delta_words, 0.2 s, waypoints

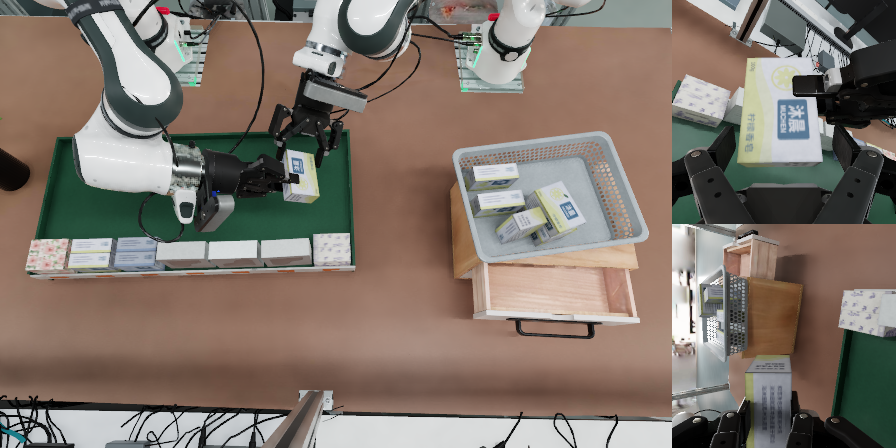R -95 730 329, 83 55 11, -54 84 -9, 34. L -80 733 375, -29 58 -76, -83 -55 -10, 84. Camera 1071, 0 95 32, 100 0 0

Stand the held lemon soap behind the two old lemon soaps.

R left 16 down 1 tipaway 1 cw 2 tipleft 1 close 33 L right 19 up 17 away 22 tipaway 1 ccw 2 close 1
